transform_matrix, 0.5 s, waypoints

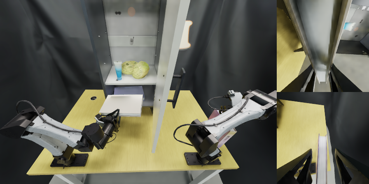R 131 -498 285, 65 -18 -74, -7 -98 18, 60. L 151 104 257, 94 -34 4, 0 12 99, 31. Camera -250 -5 723, 79 -1 -61, -1 -100 0
right matrix: 0.756 -0.069 0.651 0.131 0.068 -0.981 -0.183 -0.498 0.651 0.183 -0.737 0.285; gripper: 0.060
left matrix: 0.341 -0.002 0.940 0.151 0.933 0.122 -0.338 0.104 -0.114 0.992 0.044 0.257; gripper: 0.031

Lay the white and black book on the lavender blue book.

right matrix: 0.735 -0.116 0.669 0.130 0.010 -0.984 -0.181 -0.501 0.678 0.139 -0.721 0.279; gripper: 0.061
left matrix: 0.380 -0.002 0.925 0.157 0.925 0.003 -0.380 0.089 -0.002 1.000 0.003 0.234; gripper: 0.000
